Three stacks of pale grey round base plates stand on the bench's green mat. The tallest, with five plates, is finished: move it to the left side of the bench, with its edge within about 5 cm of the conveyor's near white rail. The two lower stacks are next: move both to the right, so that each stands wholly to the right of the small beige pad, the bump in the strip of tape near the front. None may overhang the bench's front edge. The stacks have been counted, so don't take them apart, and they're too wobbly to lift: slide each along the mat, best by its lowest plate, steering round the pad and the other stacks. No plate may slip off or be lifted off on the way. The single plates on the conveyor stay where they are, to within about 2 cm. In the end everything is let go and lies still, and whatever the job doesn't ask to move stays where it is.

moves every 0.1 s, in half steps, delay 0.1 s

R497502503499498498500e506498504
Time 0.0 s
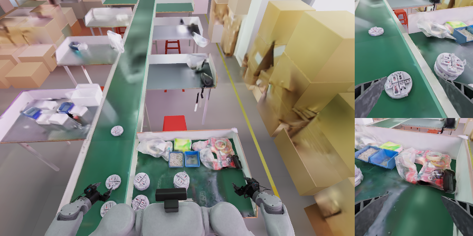C550 R589765344468558575592501539082e591697227 L388765336526560576595499468083e389680227

R487508511499492496500e519492518
R469518520495482493500e538486539
R451528529492472490500e552480562
R433536533491464488500e562476584
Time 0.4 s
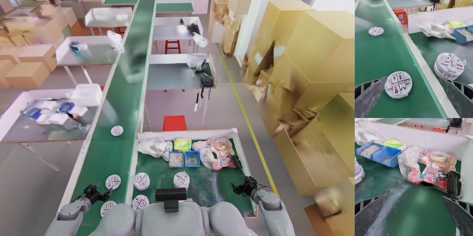C550 R586767346464561571589499546082e595695232 L388765336526560576595499468083e389680227

R414546533491458488500e566476604
R398556529490452489500e561480620
R382560522490450491500e553486634
R372562511491448493500e541492642
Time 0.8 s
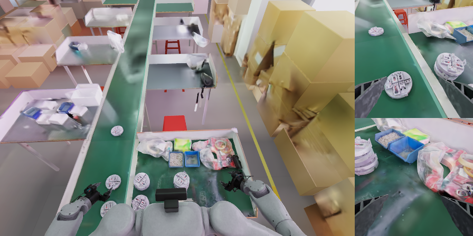C550 R569775353451567556572495569082e606691252 L388765336526560576595499468083e389680227

R363564497492448495500e527500645
R362562484493448498500e512508643
R366556472494452500500e499514632
R379550465494458502500e491520614
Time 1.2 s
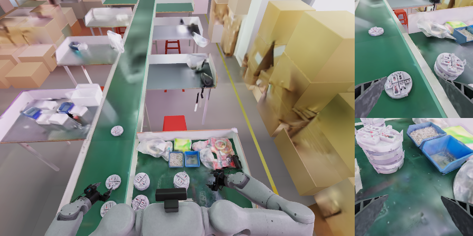C550 R543787353438571534545496589082e611691278 L388765336526560576595499468083e389680227

R395540462493466505500e484520595
R423528471496474501500e484516572
R451514484498484501500e488510543
R479508490498492501500e494506519
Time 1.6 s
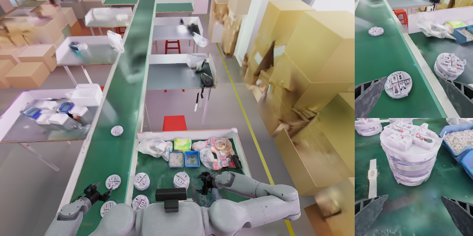C550 R525793347432571518525500597082e609694295 L388765336526560576595499468083e389680227

R495504498
hold
hold
hold
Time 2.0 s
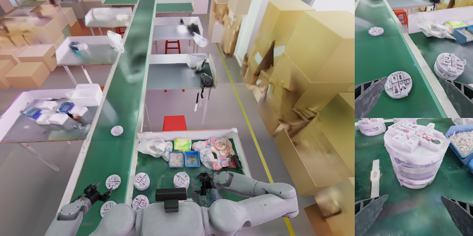C550 R524794346431571516523500597082e608695297 L388765336526560576595499468083e389680227

hold
R494510502 L508506493498504501500
R489520504 L514512486499510503500
R482526504 L520516480499512503500
R481526501 L518518481496510501500
R481524501 L518518481496510501500
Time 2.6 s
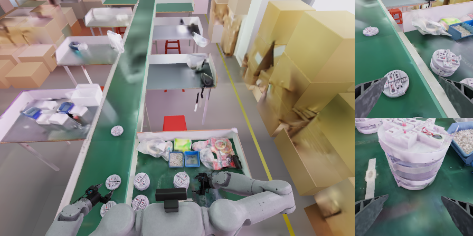C550 R521798347431571516523500597082e607696301 L390767333530561574592501462083e389680227

R482524502 L520516480496512501500
R482524502 L520516480496512499500
R477520502 L518516481496512499500
R474516503500498500500 L517518481496512501500
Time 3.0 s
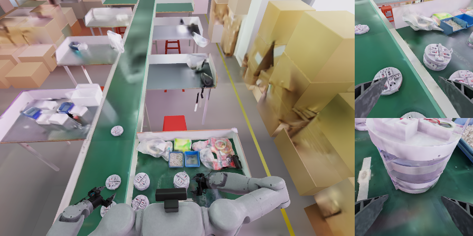C550 R518802348431571516523500597082e604699306 L394770330535563570589500455083e388679228

R476510504 L517518481496512501500
R481506505 L518518481496510501500
R484502504 L518518479496510501500
R486500503 L520516480498512501500
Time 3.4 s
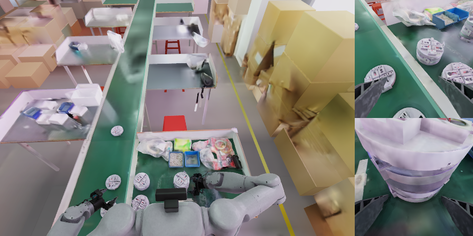C550 R514804349431571516522500598082e602701310 L397773326540565565585501448083e388679229

R486500503 L520516480498512501500
R485500501 L518518481496512501500
R485500501 L520518480496512501500
R485500499 L520516480496512501500
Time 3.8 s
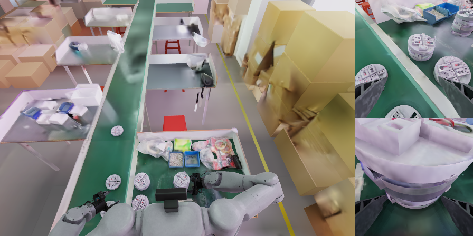C550 R511804349431571516522500597082e601701312 L401776322544566561581501441083e387678230

R478500499 L520516478496510501500
R474498499 L520516480498512501500
R470498498501502502500 L521516482498512501500
R467498497 L518516481496512501500
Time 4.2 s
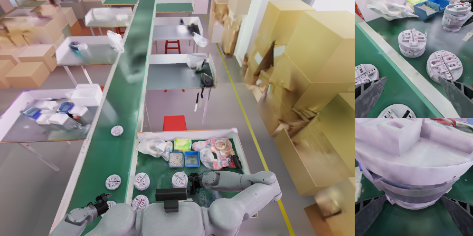C550 R508804350431571516523500597082e600702314 L405779319548567556575501434083e386678231

R466500495498504501500 L518516481496510501500
R466498495498506501500 L520516480496512501500
R464498496500508500500 L523516481498512501500
R466500495500506500500 L523514481498512501500
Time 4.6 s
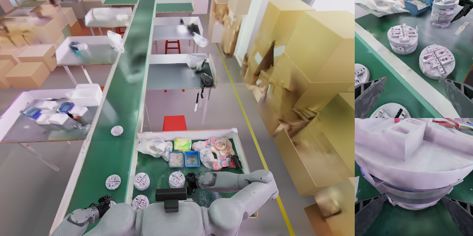C550 R502804350432571519527500596083e598704316 L408782315551569551570501429083e385678232

R464498496499506503500 L520516480496512501500
R467498497499506503500 L521514482496512501500
R467500497500506500500 L523514481498512501500
R467500497500506500500 L523514481498512501500
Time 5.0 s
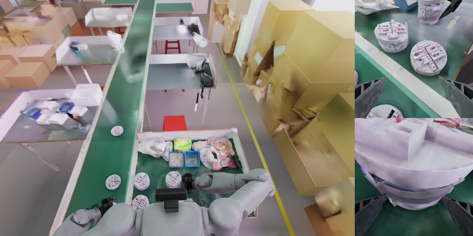C550 R496804350433571523532500595083e595707318 L412785311554571545564500423083e384678234

R464498496500508500500 L521516482498510501500
R465498498498508501500 L521514482499510503500
R464498496499506503500 L522514479498512501500
R465498498501508502500 L521514482498512501500
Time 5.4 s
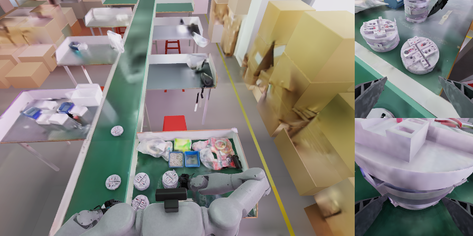C550 R490804351435571527538500593083e592709321 L415788308556572541558501419083e383679235

R468500499500510500500 L513510489498506501500
R466498500498510501500 L505504496
R465498502498510501500
R467498502500510500500
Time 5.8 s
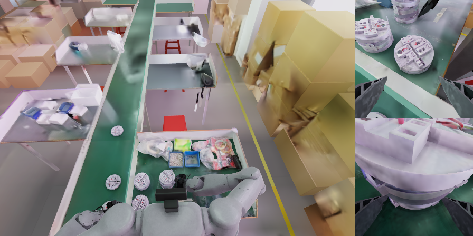C550 R485804352437571532545500589083e588713323 L417790306557573538555501416083e382679236

R468498505500512500500
R469500507498516501500
R470500511500516500500
R472500510500516500500
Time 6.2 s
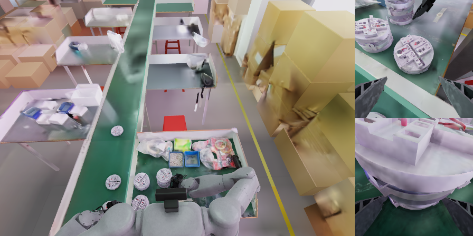C550 R479804354441571538554500584083e584717325 L417790306557573538555500416083e382679236

R473500514501516502500
R474500516501516502500
R474500516500516500500
R474500516500514500500
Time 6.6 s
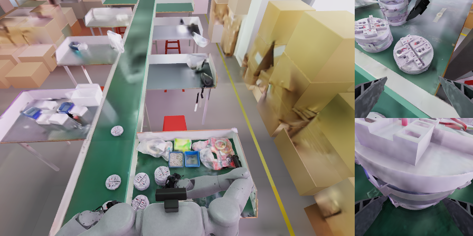C550 R474804357446571545564500577083e579722327 L417790306557573538555500416083e382679236

R473500518500510500500
R475500520500510500500
R476498522500510500500
R476500517500508500500
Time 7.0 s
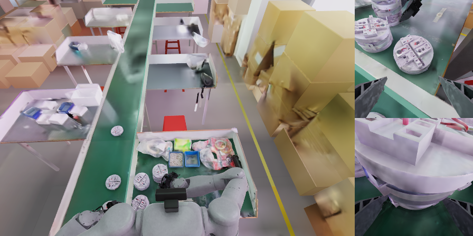C550 R470804361450571550570500571083e574725328 L417790306557573538555500416083e382679236

R477500519500506500500
R477500519
R478500523500502500500
R480500522
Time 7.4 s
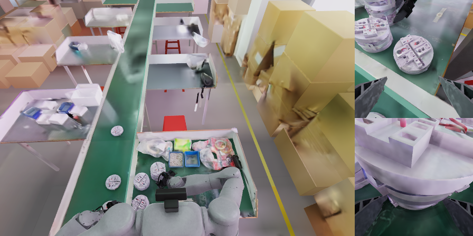C550 R465804365452571551573500569083e569727330 L417790306557573538555500416083e382679236

R478498523
R478498523
R477498523500498500500
R478498523
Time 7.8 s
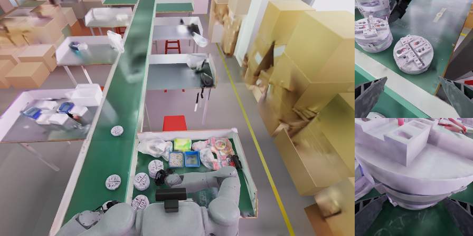C550 R461804369452571551573500569083e565727331 L417790306557573538555500416083e382679236

R478496523500494500500
R478498521500490500500
R477498523500490500500
R477498525502492499500
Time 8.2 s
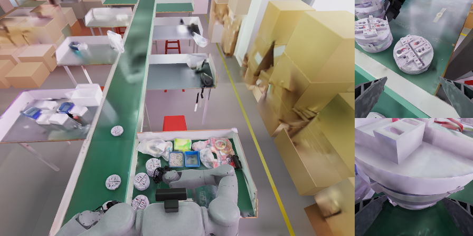C550 R457804373449571548569501572083e561726333 L417790306557573538555500416083e382679236

R477496525502490499500
R478498523500486500500
R479498525502484499500
R480498522501486497500
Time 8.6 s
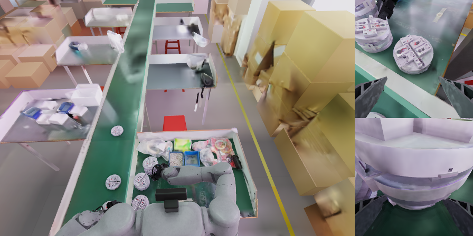C550 R452804377445571544563501578083e558724336 L417790306557573538555500416083e382679236

R480498522501484497500
R478498521500482500500
R482498521500484500500
R488498515501490497500
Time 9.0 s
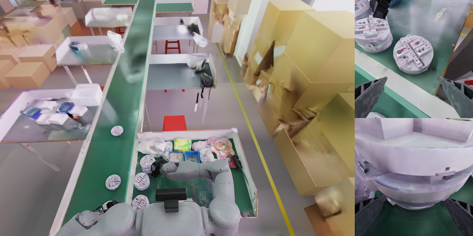C550 R448804380440572536553501585083e554722338 L417790306557573538555500416083e382679236

R490500512501488497500
R485500512502486499500
R486500514502488499500
R488498513500488500500
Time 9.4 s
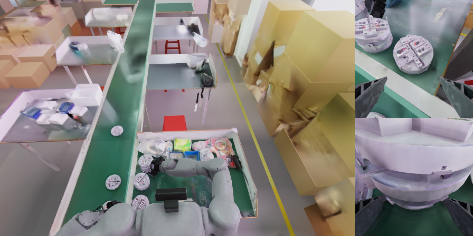C550 R446804382438572531545500589083e551720340 L417790306557573538555500416083e382679236

R490498512500488500500
R493498509501492497500
R496500506
hold
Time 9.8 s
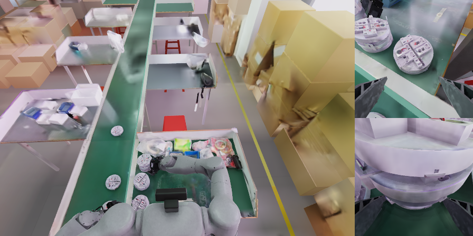C550 R444804384436572527539500592083e548719341 L417790306557573538555500416083e382679236

R504500499
R509498497
R511500496
R515500499
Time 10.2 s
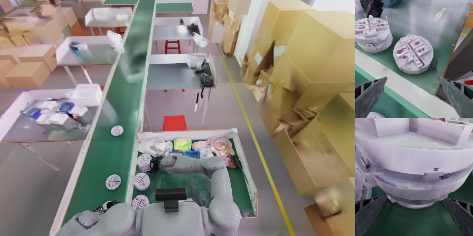C550 R444804383436572527539500592083e549719341 L417790306557573538555500416083e382679236

R513500500
R513500502
R513500500
R513498500
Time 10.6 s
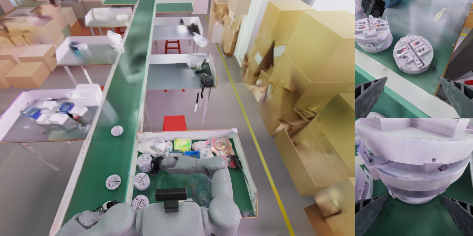C550 R446804383436572527539500592083e550718341 L417790306557573538555500416083e382679236

R513498500
R513498502
R513500500
R513498500
